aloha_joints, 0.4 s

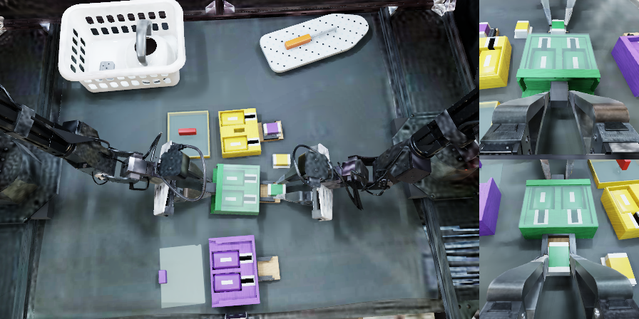R joints 21 9 63 36 -39 -12, -59 -109 33, 7 81 -58, 99 -10 -1, 23. L joints -6 16 54 -1 -35 -1, -45 52 26, -9 -82 -57, -99 10 2, 21. Camera -279 -7 831, 34 -2 -94, -6 -100 0
[-0.100, 0.271, 0.945, -0.012, -0.615, -0.017, 0.35, 0.369, 0.150, 1.097, 0.625, -0.689, -0.209, 0.37]

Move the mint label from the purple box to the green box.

[-0.100, 0.271, 0.945, -0.012, -0.615, -0.017, 0.00, 0.343, 0.175, 1.057, 0.600, -0.676, -0.217, 0.00]
